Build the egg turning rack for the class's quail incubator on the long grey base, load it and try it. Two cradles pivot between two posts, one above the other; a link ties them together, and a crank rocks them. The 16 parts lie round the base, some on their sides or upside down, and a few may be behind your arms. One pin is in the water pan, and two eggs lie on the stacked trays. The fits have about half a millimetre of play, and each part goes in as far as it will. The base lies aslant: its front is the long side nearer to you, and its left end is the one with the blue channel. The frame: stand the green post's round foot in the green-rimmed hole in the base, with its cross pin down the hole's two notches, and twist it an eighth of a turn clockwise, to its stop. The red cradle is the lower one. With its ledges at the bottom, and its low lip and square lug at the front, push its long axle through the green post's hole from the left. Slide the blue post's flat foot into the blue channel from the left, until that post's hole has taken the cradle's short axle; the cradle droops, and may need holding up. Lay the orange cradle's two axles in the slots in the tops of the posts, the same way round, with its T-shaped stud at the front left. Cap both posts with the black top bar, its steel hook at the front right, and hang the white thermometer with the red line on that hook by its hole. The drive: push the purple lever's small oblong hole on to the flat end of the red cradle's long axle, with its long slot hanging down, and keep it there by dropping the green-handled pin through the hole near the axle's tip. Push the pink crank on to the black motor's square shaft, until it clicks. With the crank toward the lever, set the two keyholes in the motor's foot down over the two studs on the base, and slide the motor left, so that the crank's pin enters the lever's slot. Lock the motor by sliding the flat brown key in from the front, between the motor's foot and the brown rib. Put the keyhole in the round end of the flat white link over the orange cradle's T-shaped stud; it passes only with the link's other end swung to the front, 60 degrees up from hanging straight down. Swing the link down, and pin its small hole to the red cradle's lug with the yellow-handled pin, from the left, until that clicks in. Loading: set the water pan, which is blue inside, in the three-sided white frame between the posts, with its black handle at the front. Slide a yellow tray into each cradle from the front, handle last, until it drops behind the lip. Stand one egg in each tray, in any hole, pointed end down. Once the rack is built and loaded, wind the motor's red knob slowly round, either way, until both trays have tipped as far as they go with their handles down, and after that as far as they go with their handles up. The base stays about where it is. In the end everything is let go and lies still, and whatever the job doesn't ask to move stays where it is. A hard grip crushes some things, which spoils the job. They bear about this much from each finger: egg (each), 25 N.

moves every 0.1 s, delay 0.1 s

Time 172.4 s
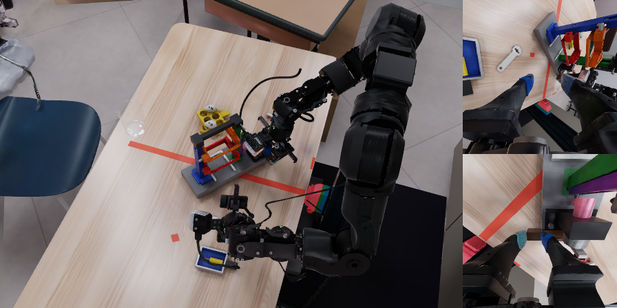C558 R524779425484598489446501584025e577718459 L494757377483568572508429570045e555719335

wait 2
R499500501501500500514 L499504500496504501500
R499500501501500500510 L499507499492509502500
R501490502501501500507 L497512498485518505500
R504480500 L495518497479524506500
R502476493492499508500 L494520498476527507495e465490494
R503477485484498515500 L494521498474529507495e465490498
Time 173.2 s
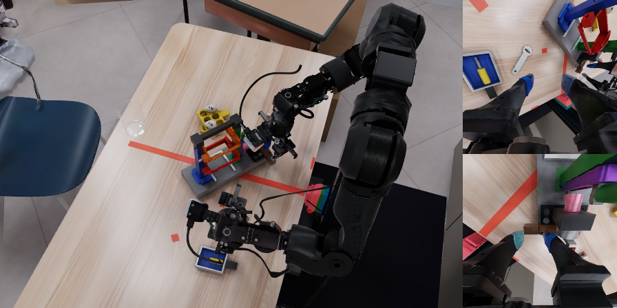C558 R522773427479597487447500585034e580717462 L494765377497586551539454580043e546718335

R505481482479497518500 L494523497473530507500
R502482480476497521500 L494522500475530507500
R502484483476497521494 L495521502478526506500
R503486484477497519494 L496520503481523505500
R502487485478498518495 L497517502486516503500
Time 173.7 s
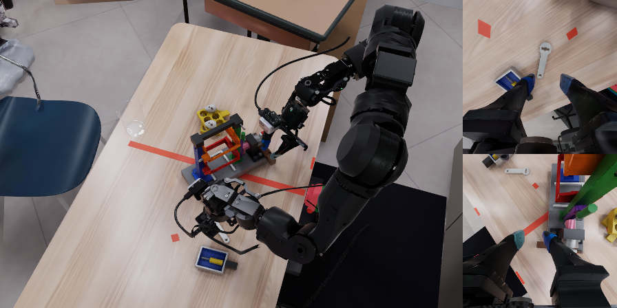C558 R521763418446568450440511579029e592712467 L491776374500600508579495561041e534715338

R502489487479498518500 L499514502491510502500e489497508
R502488486479498518500 L499507501496505501500e492496502
R502488486479498517500 L499502500
R502488485479498517495 L498500499
R502489486479498517495
